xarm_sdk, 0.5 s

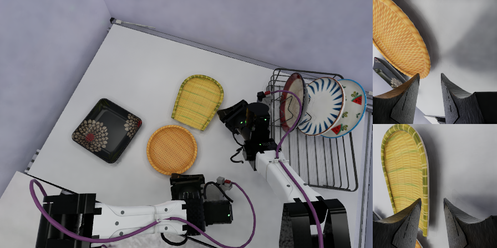R 476 -33 49, 67 47 -57, -9 -71 -69, 31. L 204 48 48, 53 23 -82, -73 -37 -58, 31. Camera 155 -5 774, 31 11 -94, 33 -94 0
right.set_servo_cartesian([475.7, -32.7, 48.8, -129.6, -26.0, -35.4])
right.set_gripper_position(289)
left.set_servo_cartesian([203.8, 48.1, 47.7, -144.6, -1.6, -64.5])
left.set_gripper_position(286)

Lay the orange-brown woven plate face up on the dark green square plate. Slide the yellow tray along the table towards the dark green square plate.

right.set_servo_cartesian([489.0, -14.8, 40.5, -129.5, -26.3, -33.9])
right.set_gripper_position(293)
left.set_servo_cartesian([213.0, 53.6, 32.9, -144.2, -1.4, -65.0])
left.set_gripper_position(290)
